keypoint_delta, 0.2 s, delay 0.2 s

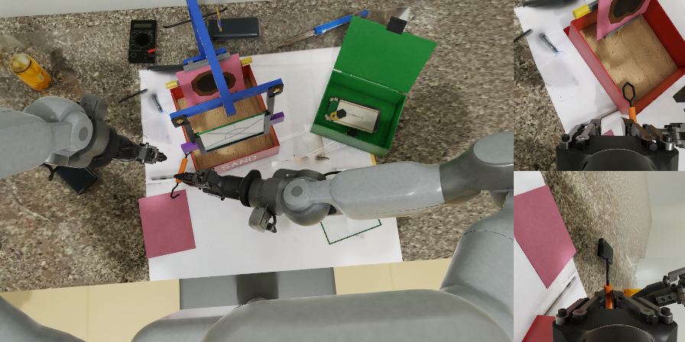R -175 929 215, -89 39 24, -35 -92 20, 11. L -217 896 254, 34 93 13, 91 -30 -27, 29. Camera 1044, 0 97 24, 100 0 0

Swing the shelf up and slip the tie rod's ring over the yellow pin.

R554486514499497501507519501 L499502502500500514494495528
